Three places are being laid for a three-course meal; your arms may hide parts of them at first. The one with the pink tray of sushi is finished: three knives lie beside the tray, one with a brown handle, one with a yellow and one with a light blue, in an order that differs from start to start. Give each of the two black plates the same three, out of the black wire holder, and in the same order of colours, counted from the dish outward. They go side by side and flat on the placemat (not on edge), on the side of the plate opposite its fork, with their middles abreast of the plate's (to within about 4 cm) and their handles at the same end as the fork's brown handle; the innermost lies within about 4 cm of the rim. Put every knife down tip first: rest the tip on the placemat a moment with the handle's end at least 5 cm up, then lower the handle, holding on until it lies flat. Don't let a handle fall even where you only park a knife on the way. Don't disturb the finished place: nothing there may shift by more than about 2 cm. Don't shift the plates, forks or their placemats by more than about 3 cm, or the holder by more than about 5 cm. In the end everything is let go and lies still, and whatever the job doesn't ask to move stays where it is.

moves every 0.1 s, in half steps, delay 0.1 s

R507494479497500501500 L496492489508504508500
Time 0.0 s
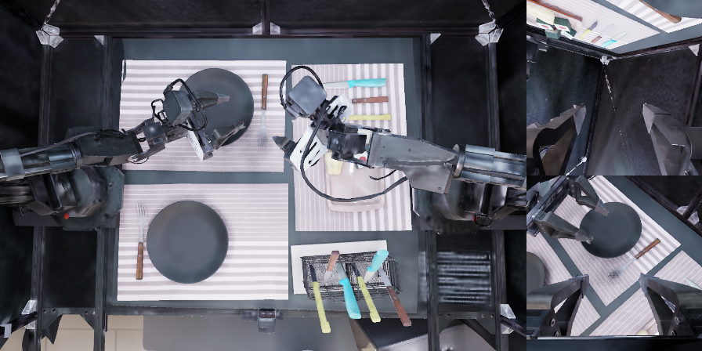C586 R510660288445577533437488423062 L482671298586531540454516587063

R515486456493500501500 L494482478516510513500
R527472412488500503477 L489462454531524524500
R538458381483500504477 L487448435541534531500
R546454359480500502487 L485436424543544532492
R550456356478500499500 L487428420540550528492
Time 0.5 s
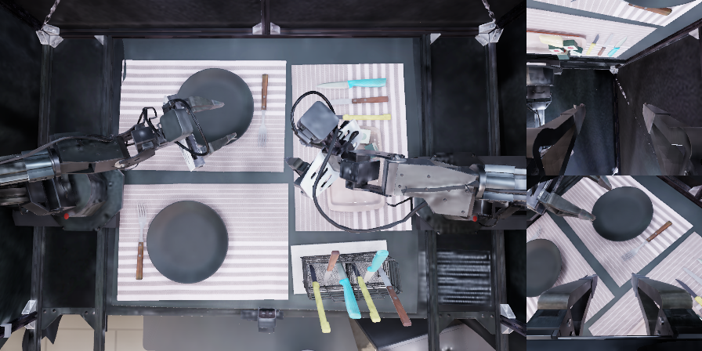C586 R516656269445580525437480425040 L479665288585541532471486595060

R552460355477502497500 L488424423541556522495
R551460357476504494500 L486426422541562520500
R550460356477512488500 L487426420540566513500
R548462355479518484500 L489424419533568505500
R547476361484534476500 L487424425531568498500
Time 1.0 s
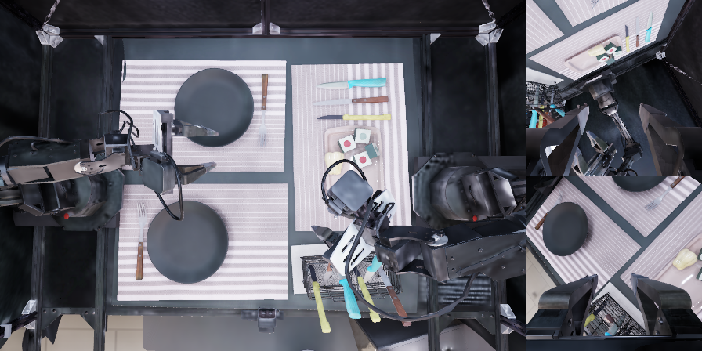C586 R528650236454588513430473434039 L475651271587549505522453585055

R546486369490546472500 L487426429533570495500
R537502400500560470500 L486426431530572487500
R529512428509568469500 L486428431530572480500
R516522463517568475500 L495438441522560479500
R510530487520562478500 L505448448516548479500
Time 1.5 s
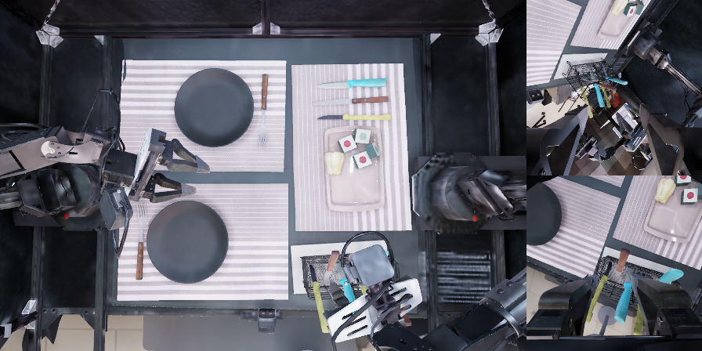C586 R537652214485595528404493474039 L471640255583547470555431547055

R502534505516542487500 L518470464506528485500
R500536515509524493500 L525486478500512491500
R496524514504510500500 L523490488497504497500
R498514514502506501500 L516488489
R499506513 L511486494
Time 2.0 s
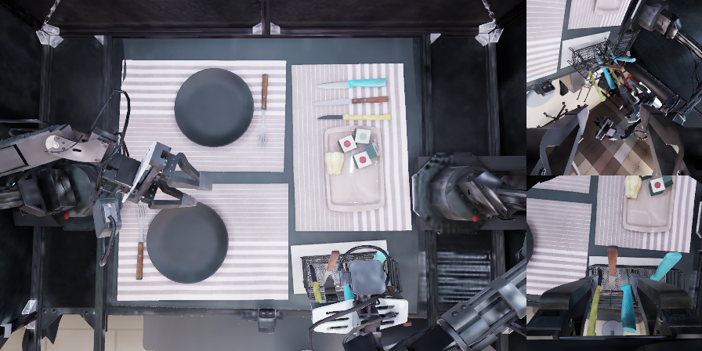C586 R538659214497593537401501490039 L473638251582544462557427538055

R499500513 L509486495
R500496511 L508486497
R498494510 L509486495
R498496510 L506490496
R498496510 L503494497
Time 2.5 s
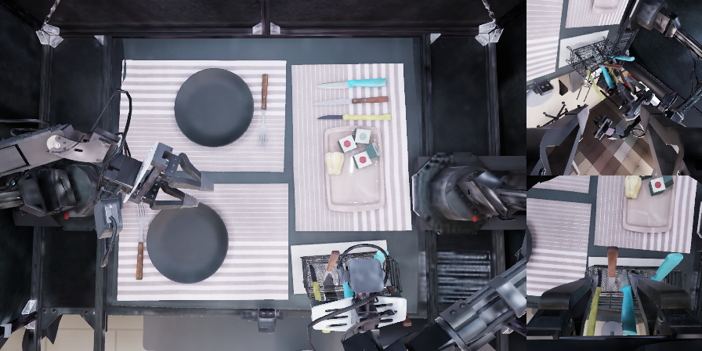C586 R538660214497593537400501490039 L474637250582543462556426537055

R499496508 L501496498
R500496504
R501496503
R501496503
hold
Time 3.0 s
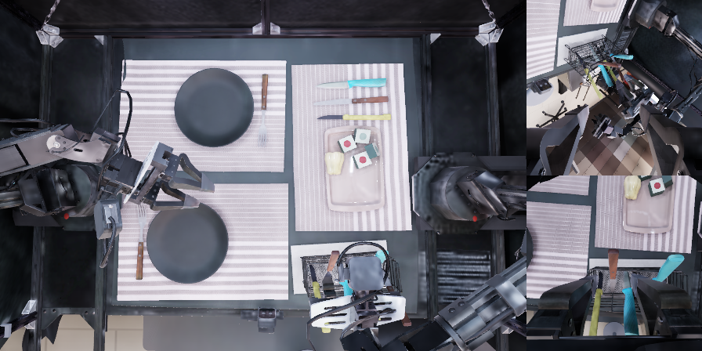C586 R537660215497593537400500492039 L474636250582542461556426538055

R499496502
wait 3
R498508504
R499516508
R495534517
R494548524
R494552524
R497550523
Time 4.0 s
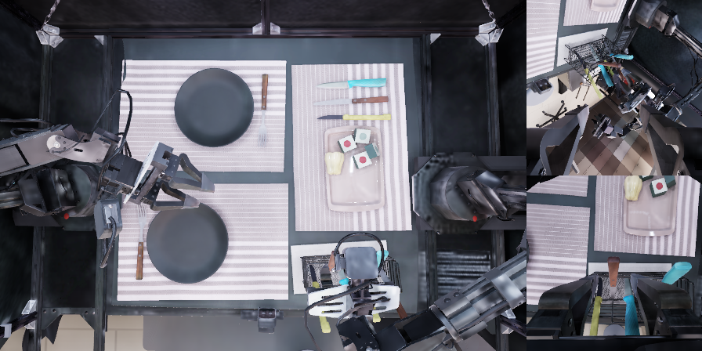C586 R537666219497593537400500492039 L474636250582542461556426538055

R497540516
R499532513
R499520506
R498512504
R499506502502500501460
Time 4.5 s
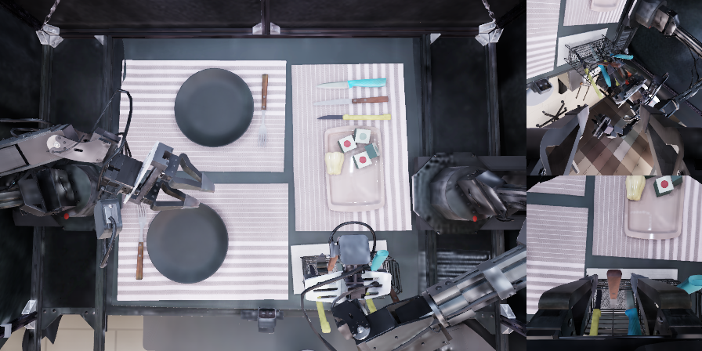C586 R536672222497593537400500492039 L474636250582542461556426538055

R500504500502500501460
R500504500500500500475
R501502498499500502487
R501504498500500500488
R501504498500500500488
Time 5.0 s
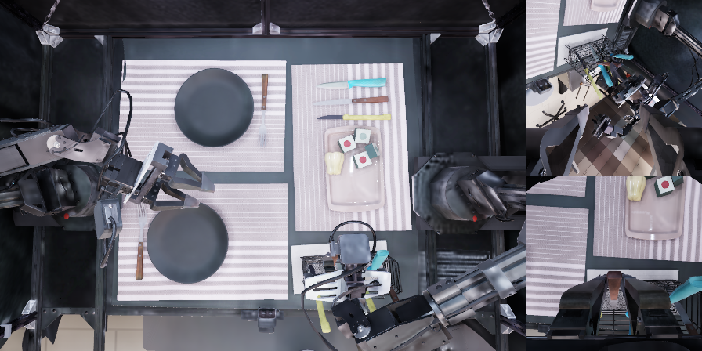C586 R536672222496593537400499493013 L474636250582542461556426538055

R499502497
R498500499
R498486499
R498476504499500502490
R497444512
R496418520
R496386533
R496368540
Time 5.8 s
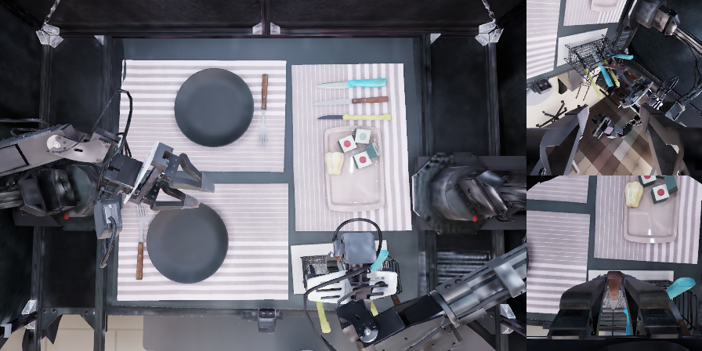C586 R536661225496593537400499492013 L474636250582542461556426538055

R497360542500498504490
R495360541504496506490
R480378535515482515490
R466396529527468523490
R441426520543458521490
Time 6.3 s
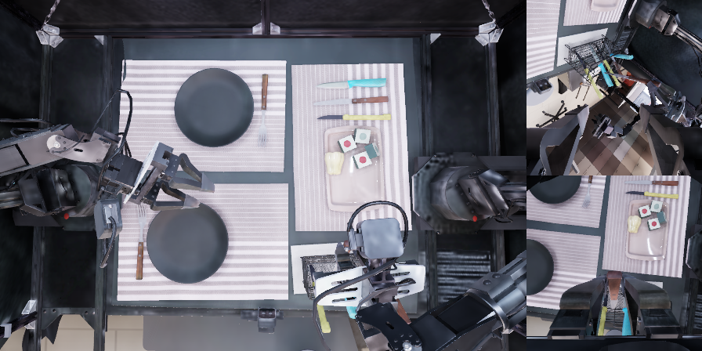C586 R534638233490590542401496485013 L474636250582542461556426538055

R421444511556450518490
R399468506566452509490
R388482506571456502490
R380496505574462495490
R378500506576466491490
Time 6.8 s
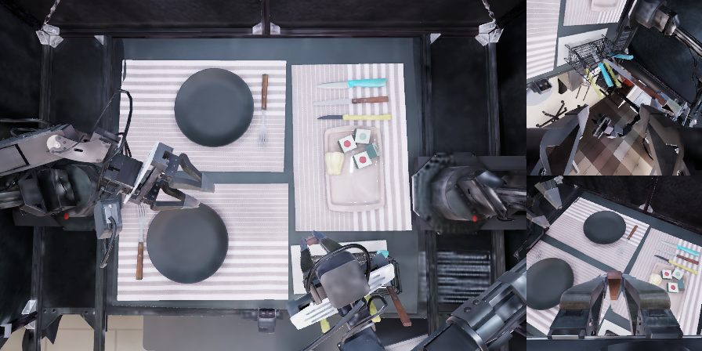C586 R512630237463560571414508449013 L474636250582542461556426538055

R381506507578470486490
R384510511577472483490
R394512517577476479490
R401510522576478476490
R418508523569482476490
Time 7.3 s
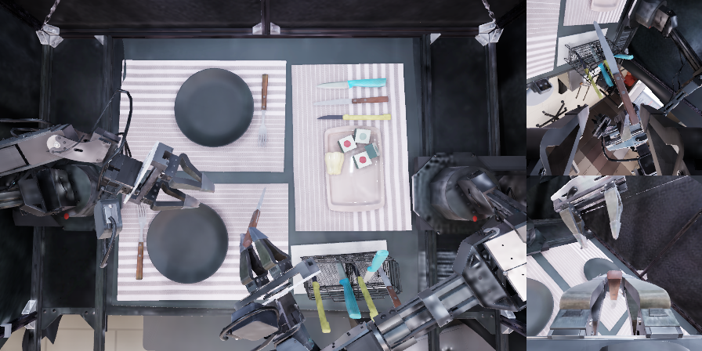C586 R490634239452524584431549447013 L474636250582542461556426538055

R433506523562484477490
R461502516541490485490
R480498511526494491490
R493492506512498498490
R497492503
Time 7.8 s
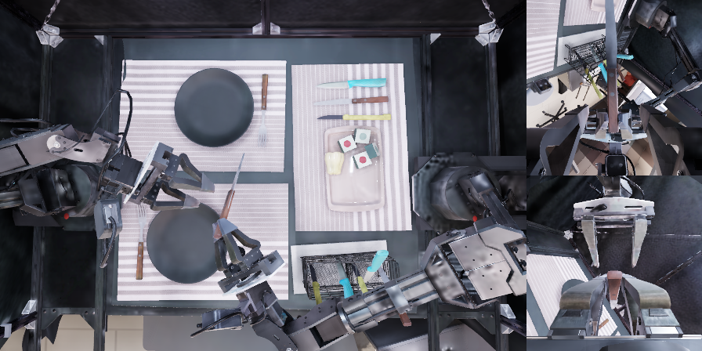C586 R479636241445501583444574462013 L474636250582542461556426538055

R498494506
R498494506
R499490506
R499492506
R499494502
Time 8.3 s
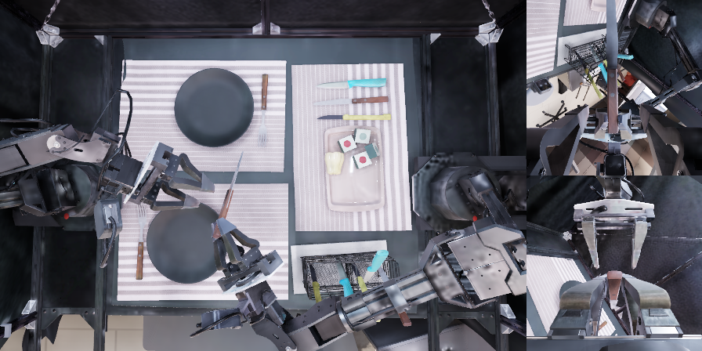C586 R479635242445500584444574463013 L474636250582542461556426538055

R500496500
R500496500
hold
R500494500
R500496500
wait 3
L508506497
L516514494498502499500
L528524486
L537530479497502501500
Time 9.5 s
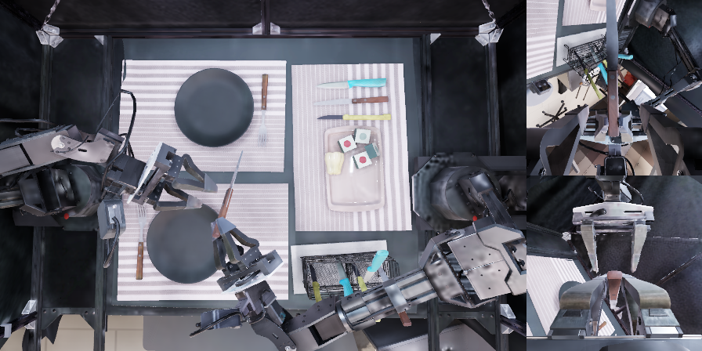C586 R479635242445500584444574463013 L477638250582541461555426537055

L536528478
L532524481
L520512489499500502460
L511502494500500500460
L506496496501502498460
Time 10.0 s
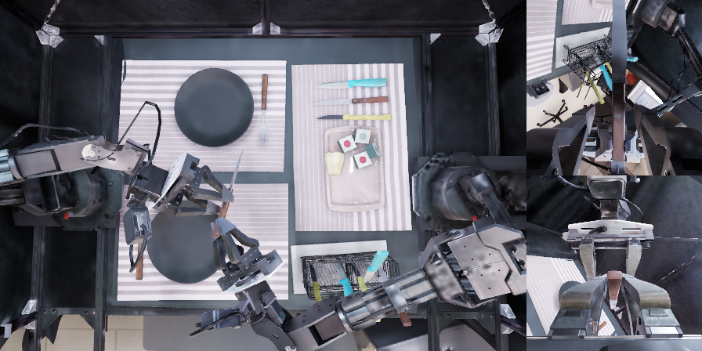C586 R479635242445500584444574463013 L482643247581543460557427538023

L503496497501500498477
L500500496500502500487
L501502494500502500487
L500502496500502500487
hold
R500500500500500500522
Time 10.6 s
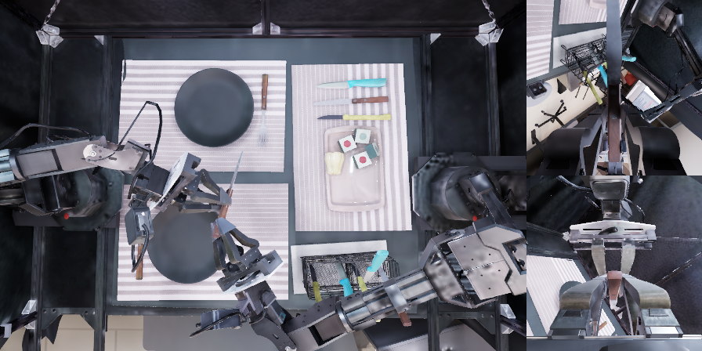C586 R479635242445500584444574463013 L483642247582542460556427538014

R499500502500500500522
R506500496500500500516 L496498498
R512504492 L491494505
R533514473498500495500 L492502494499506508490
R553522458497498492500 L494512480497512516490
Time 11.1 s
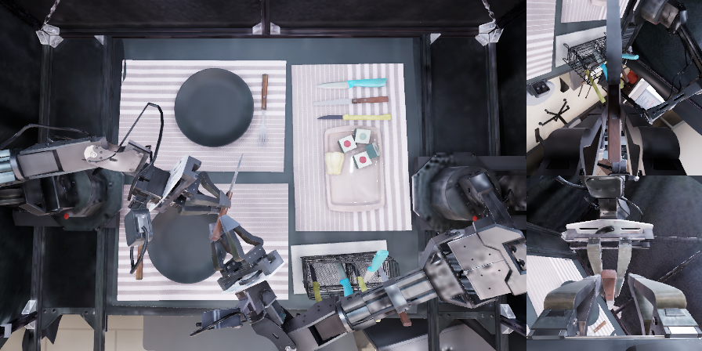C586 R480636242446500584444574464033 L482643245580543458559427536014

R571520437490492472500 L509540443496524533490
R581516428485488454500 L525568408497534547490
R582516427480480437506 L533590390501540557490
R582522427476474429506 L534600392507538560490
R579522429475466428500 L531612409515532561490
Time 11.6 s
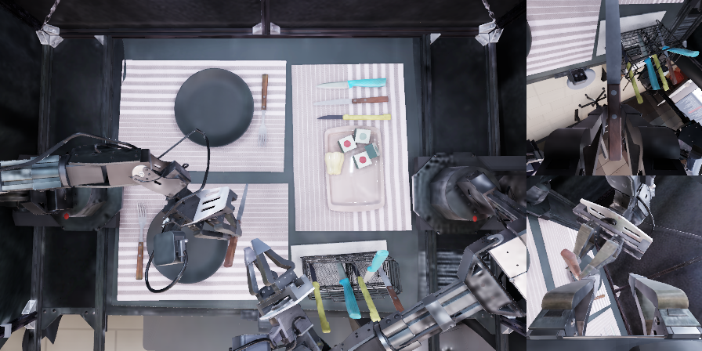C586 R496638229444529578476584452038 L488659227546566442588456519014

R574524430473460427500 L527618418522526560490
R571528433474456430500 L522624440528518556490
R568528434472452433500 L515622456530514552490
R562528433472446438500 L510586478522508534490
R557526433471444442500 L507552494515504520490
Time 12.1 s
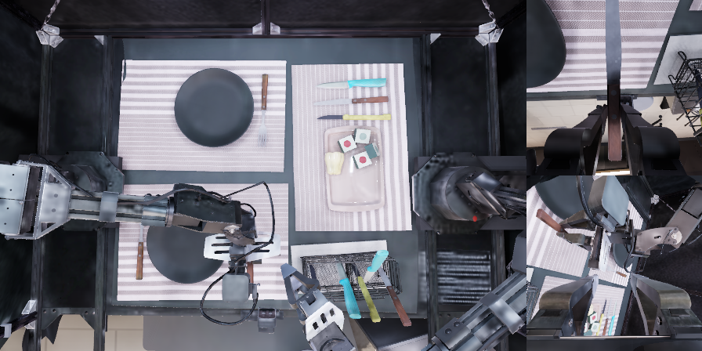C586 R509642217450570550538571440039 L492688212503587451600497501014

R553528438469442445500 L508514501508500506490
R550526441468442449500 L507494505
R544528445466440453500 L507484505
R541530446463436455500 L506482502
R536530448458436460500 L506482502
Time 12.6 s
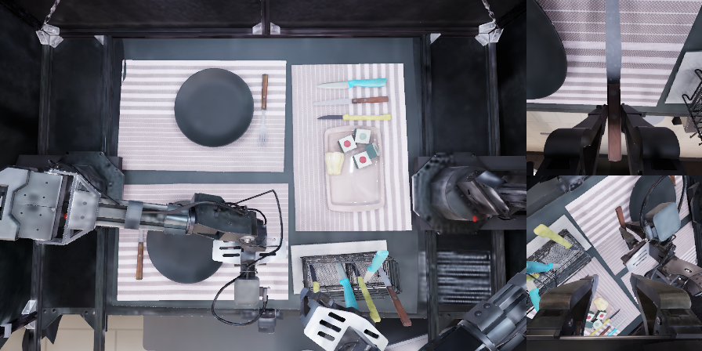C586 R519647205468594512585534459039 L492692212499589455600501501014

R536536452455438463500 L505482504
R533542455451438468500 L505484504
R530542456447440472500 L504484502
R521546457444450478500 L502488501
R516550457444458482500 L502492501
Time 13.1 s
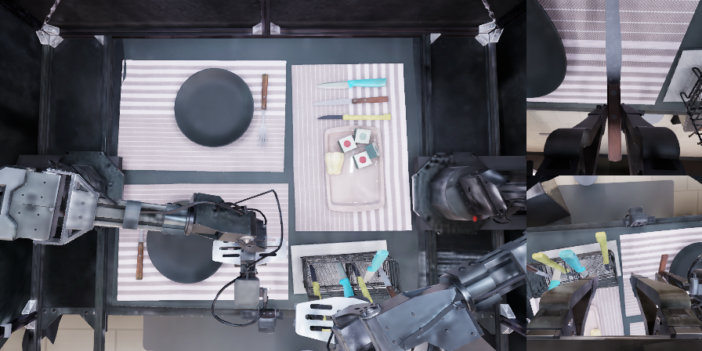C586 R525654197492595468600508499039 L493691212500589455600500501014

R511556459460476487500 L502496501
R509560460474488489500
R505550467486496492500
R507538475492498492500
R506526481496498494500
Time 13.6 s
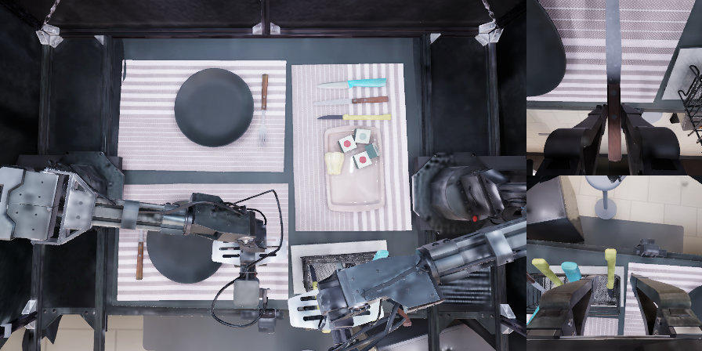C586 R525660193499588452600505508039 L493690212501589455600500501014

R507522483496498494500
R510524482497498492500
R510522482497496492500
R510522482496496494500
R507514488
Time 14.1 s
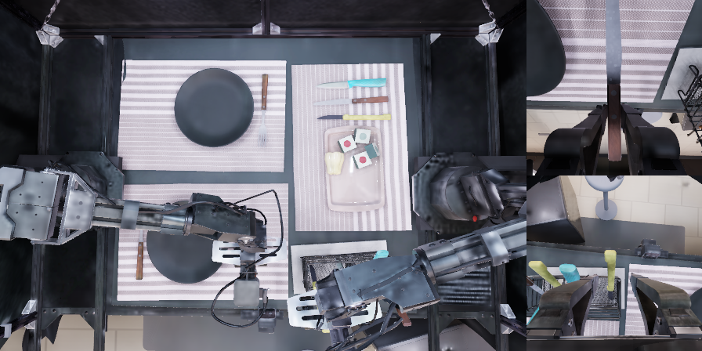C586 R526662191501587451600504509039 L493690212501589455600500501014

R503508493
R502504496
hold
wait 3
R500508496 L499510502
R500516489 L497518501
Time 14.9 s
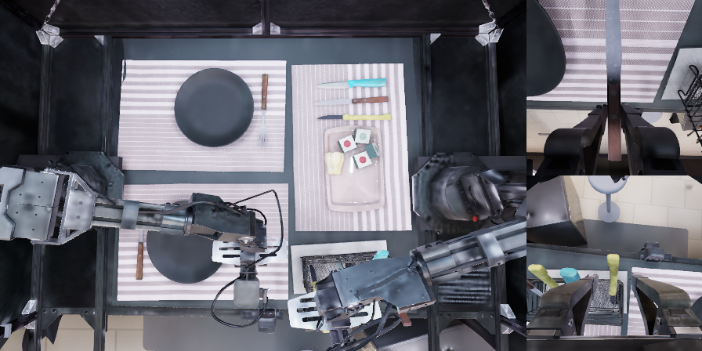C586 R526664190502587450600503509039 L493690212501589455600499501014

R502530481 L496534500
R502540475 L492550499499502502490
R502542475 L489558500
R501538477 L488556502499502506490
R500524485 L488550502499502506490
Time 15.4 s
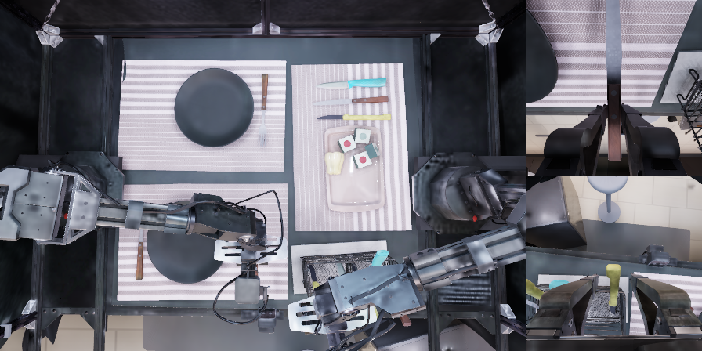C586 R527671185502587450600503509039 L494695212503589454600497501014

R500516489 L487546501502502505490
R500508496 L488536503
L488528503
R500500500501500498461 L486526503502502505490
R499498502501500498461 L487526501502502505490
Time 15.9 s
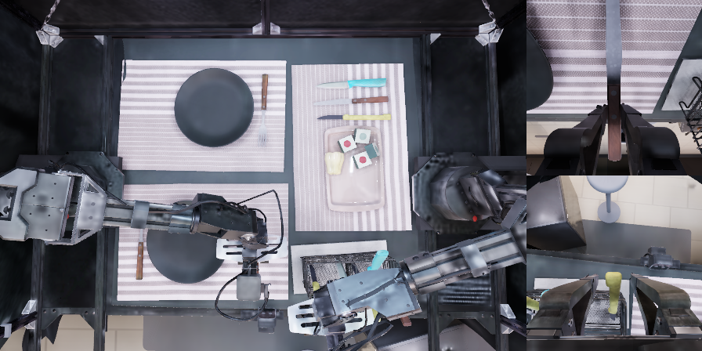C586 R527674184502587450600503509024 L494698212503589454600497502014

R497488501499500502475 L484538497512502507490
R496480500498500504490 L484546491521502507490
R496458500494502504490 L486552483530504506490
R495436502489500504490 L491554476533506504490
R494398504481502503490 L492556479536504503490
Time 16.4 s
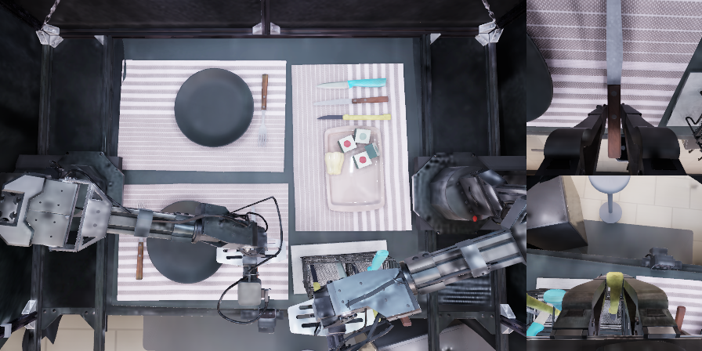C586 R528671183504586449599502510010 L493705211501595468600500502014

R493372510478502501490 L494556484537504501490
R492354514476504500490 L493550486535506500490
R494342515474504500490 L494546489530506500490
R497354512474502500490 L495538491523504501490
R497370512478502501490 L495532496519504502490
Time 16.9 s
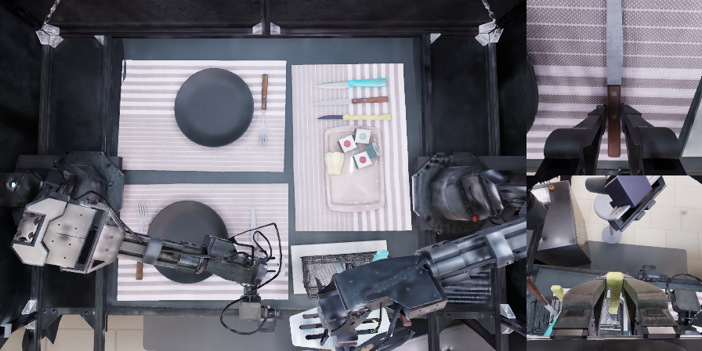C586 R527644185506576435600501510010 L493713208501600491600499501014

R499412508484502502490 L494524498513504501490
R499442506490502502490 L494522498510504502490
R499468506 L492520499507502503490
R497478507 L490520498505502504490
R497480507 L492520499
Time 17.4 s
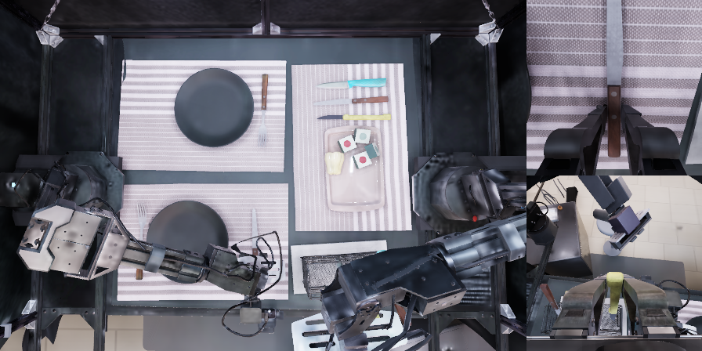C586 R528635185507572431599501510010 L494713208502600496600498501014

R497480507 L492520499
R497482507 L490522498
R498482506 L491520500
R498484506 L490520498
R498492504 L490520498
R499496502 L490520498
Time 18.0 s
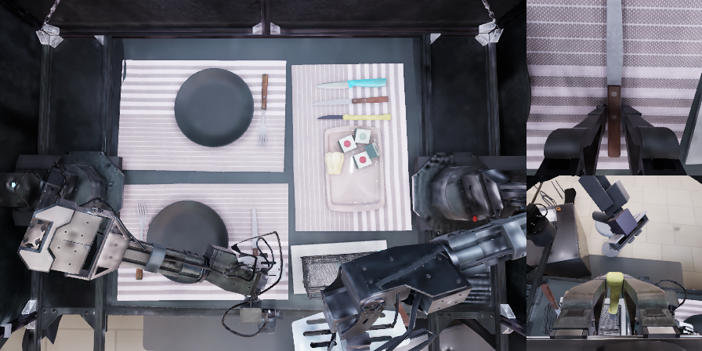C586 R527633186505571430600502509010 L494713208502600496600498501014

L489520500
L490520498
L490520498
L490520498
L491520500
R497488503507504503490 L492514499
R492478508515510506490 L489510500
R486470518530528511490 L490504498503502503514
R482468522542542514490 L491500500501502503510
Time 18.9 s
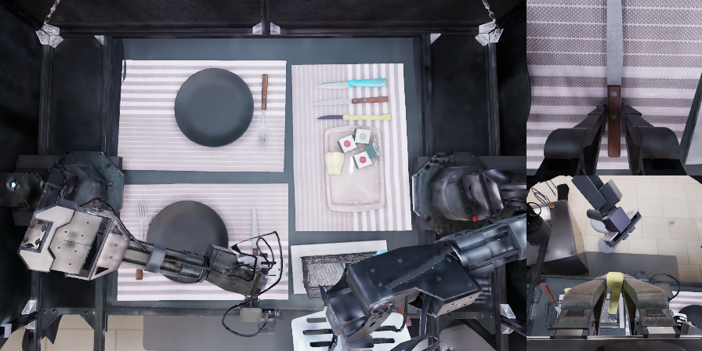C586 R525629189497577436600503499010 L494713208501600496600499501015

R472472529546554515490 L494490499502502501508
R463478541546560515490 L498480499
R452490549543566516490 L498454499499502497500
R447494556540570519490 L503430499
R444504559537570520490 L501394503480504491500
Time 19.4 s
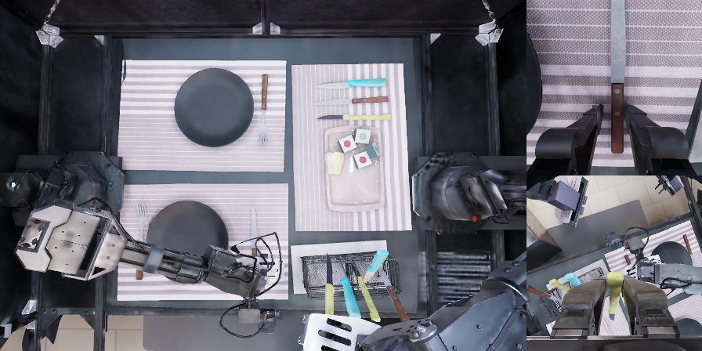C586 R518624200466590474587519454010 L493709208500600497600500500023

R438510562536570522490 L497374507464506489500
R434516563535570526490 L487358534446504479531
R430518566535570530490 L477358553439502474531
R430520566535566535490 L467360571443494465519
R431524568539564536490 L458370576450488461500
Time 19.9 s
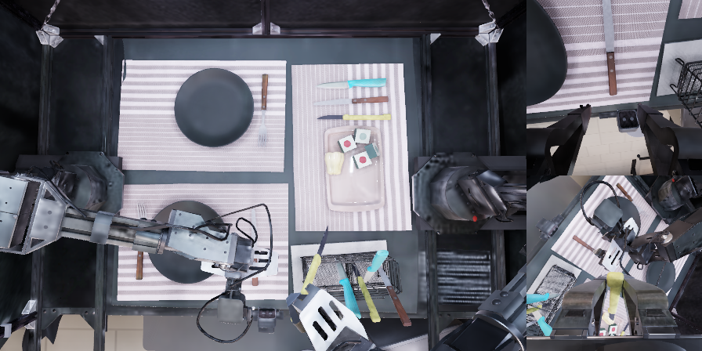C586 R505625215447583520543546422010 L490678215517590461598481499053

R431526568541560542490 L452380581458482456500
R429530567544556543490 L451388588465476454500
R431528564547548549490 L450396594473472451500
R432530562551542553490 L449402598478468449500
R433528558553532558490 L448410600487464449500
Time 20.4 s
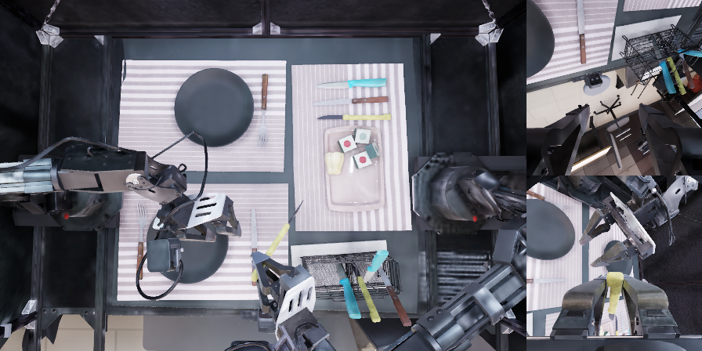C586 R491630231443551565485571431010 L479649236557564447581445521053

R432524556557522560490 L451418599491462450500
R437520549557508560490 L473450571495470465500
R442520543554500556490 L493478547496478479500
R460512526542492540490 L507508514497490492500
R476508511529492524490 L514522502
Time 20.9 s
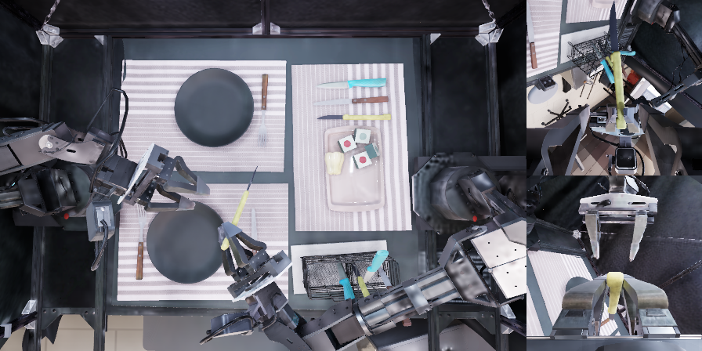C586 R480635242440500580446573459010 L473634250582542461556425536053

R487502499519494511490 L513526499496498505500
R493504495512496503490 L508526497495500507500
R498502495509496500490 L506526496497502507500
R498504495507496499490 L505526498497500507500
R498502495506498501490 L505528498497502507500
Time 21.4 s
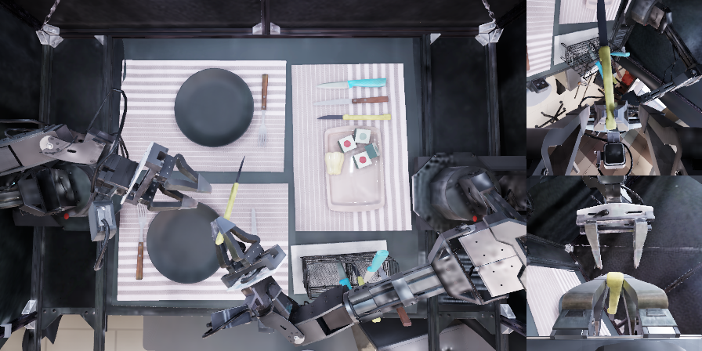C586 R479635242438493578444573462010 L474634250583541462554424537053

R498500495506498501490 L505528498497502507500
L503522497498502506500
L503512499
L501506498
hold
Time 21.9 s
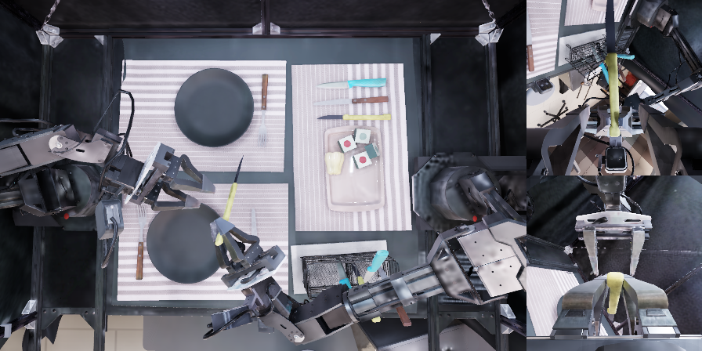C586 R478635241437491577444574463010 L474637250581543461557427537053

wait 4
L507504494
L516508489
L529514478500498500500
L541518472
L542518474
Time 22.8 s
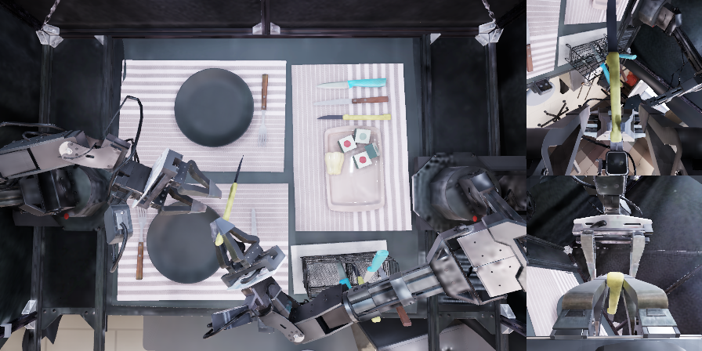C586 R478635241437491577444574463010 L478639247581543461557427537053

L539514480
L527504492501498498460
L519494497502498496460
L511484500502498496460
L505486498502500496479
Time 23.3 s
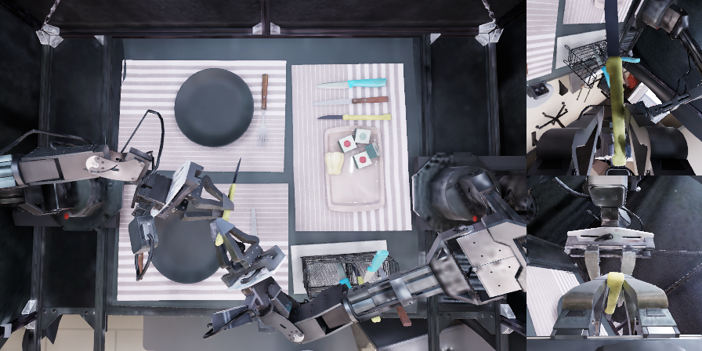C586 R478636241437491577444574463010 L484643244582544462557427539013

R502494501 L502490494503502497488
R502494501 L504490495503502497488
R503494503 L503490497501502498488
R501496503 L502490496
R501496503499500502524 L502492496
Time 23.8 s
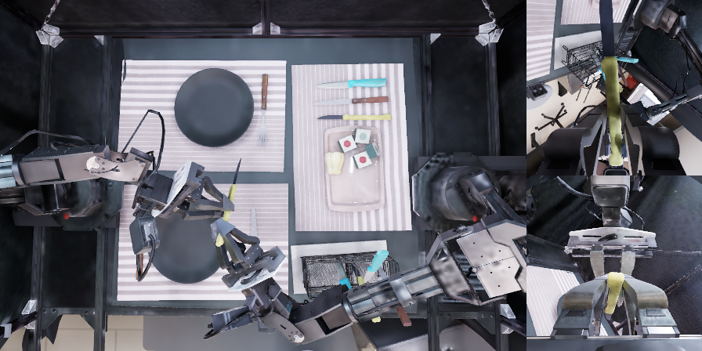C586 R478636241437491577444575464010 L484643244581544462557427538013

R501496503499500502524 L501492498
R504498502499500502518 L498492499
R507500499 L497492507
R527508483 L491500500500502504490
R546514470497498501500 L483502493499506508490
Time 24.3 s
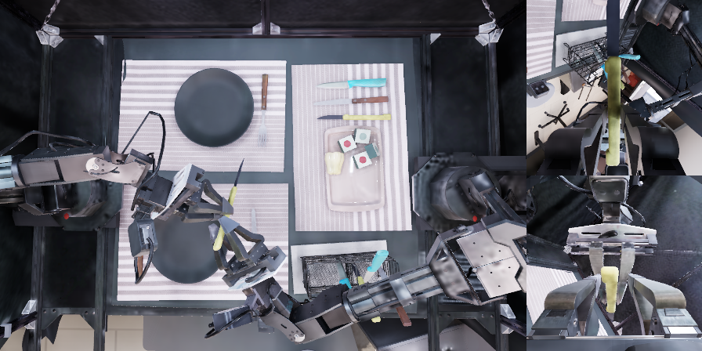C586 R480636242438490578444575464032 L483643242580545460559427536013

R578514451486494503500 L489532456499518528490
R605510439475492502500 L495562421499530543490
R632506437459492504512 L500594395504538556490
R643506442447492506512 L502608394508536562490
R650510441439492506507 L503620408516530564490
